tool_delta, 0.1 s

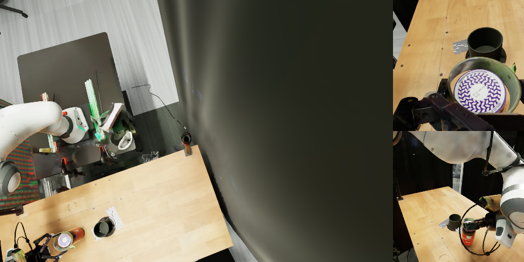R -648 1114 -275, 69 60 41, 36 21 -91, 84. Camera 1258, 0 97 24, 100 0 0

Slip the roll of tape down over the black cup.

R498494502496506488477
